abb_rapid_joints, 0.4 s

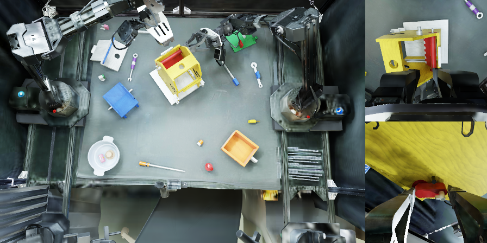R joints -51 34 17 -85 -87 -97, 192 -25 149, -57 82 0, -58 -40 71, 39. L joints 25 13 -23 -9 95 170, 152 53 277, -12 -12 -99, 84 52 -16, 18. Camera -267 -11 1064, 19 0 -98, 2 -100 1
T_ROB_R: MoveAbsJ [-51.0,34.2,16.7,-84.9,-87.2,-97.2], vmax, fine, tool0;
T_ROB_R: g_MoveTo 39.2;
T_ROB_L: MoveAbsJ [24.9,12.6,-23.0,-8.8,95.3,169.7], vmax, fine, tool0;
T_ROB_L: g_MoveTo 17.8;

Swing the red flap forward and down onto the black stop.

T_ROB_R: MoveAbsJ [-51.6,34.3,17.6,-84.9,-88.3,-109.2], vmax, fine, tool0;
T_ROB_R: g_MoveTo 0.0;
T_ROB_L: MoveAbsJ [25.6,13.8,-21.7,-8.0,95.6,168.9], vmax, fine, tool0;
T_ROB_L: g_MoveTo 18.3;
